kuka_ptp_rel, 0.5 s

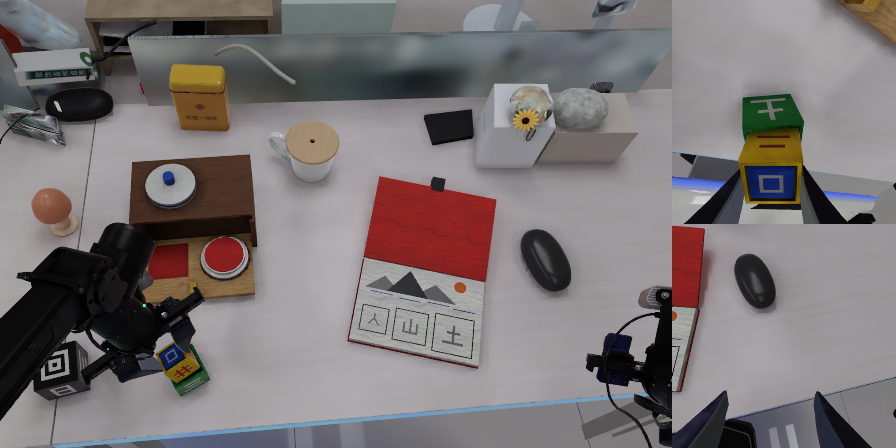R joints -38 55 51 -49 -18 -21, 233 -430 169, 63 -14 -77, -21 -98 0, 59. L joints -14 95 72 -64 17 -47, 274 169 84, -6 -28 -96, 50 -84 21, 38. Camera 30 15 865, 49 -9 -86, -7 -100 7

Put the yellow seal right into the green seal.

R: GRIP(59.6)
L: PTP_REL {A1 -5.12, A2 0.10, A3 0.34, A4 0.16, A5 -8.31, A6 -5.28}
L: GRIP(0.0)
